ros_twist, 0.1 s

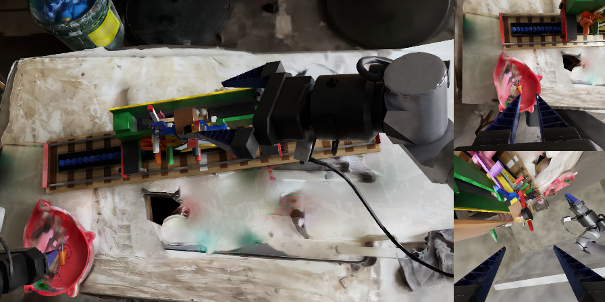R 377 -77 247, 12 93 -36, -90 25 35, 103. L 158 258 113, 35 -5 -93, 10 -99 9, 34. Camera 142 -205 855, 26 17 -95, 3 -99 -17

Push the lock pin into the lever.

right_twist: {linear: {x: 0.040, y: -0.019, z: -0.055}, angular: {x: 0.50, y: 0.69, z: -0.84}}
right_gripper: {position: 0.103}
left_twist: {linear: {x: -0.088, y: 0.056, z: -0.090}, angular: {x: 0.28, y: 0.26, z: 0.26}}
left_gripper: {position: 0.035}
